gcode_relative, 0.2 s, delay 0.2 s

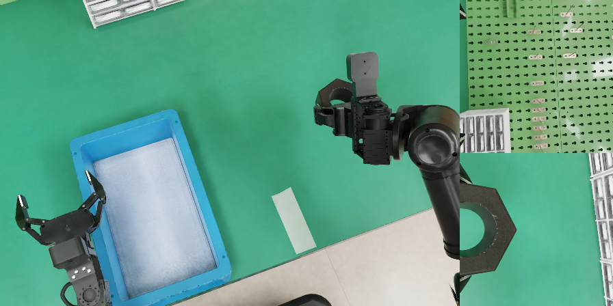R 543 -295 158, 63 -13 -77, -21 -98 0, 86. L 545 268 266, 99 5 16, 6 -100 -6, 107. Camera 164 82 1089, 36 -13 -92, -34 -94 0

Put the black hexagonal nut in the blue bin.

T1 G91 G1 X-2.9 Y28.2 Z1.6 A-0.3 B0.1 C4.4 S45.4
T2 G91 G1 X-0.2 Y14.3 Z0.2 A-0.2 B-0.1 C0.7 S107.4
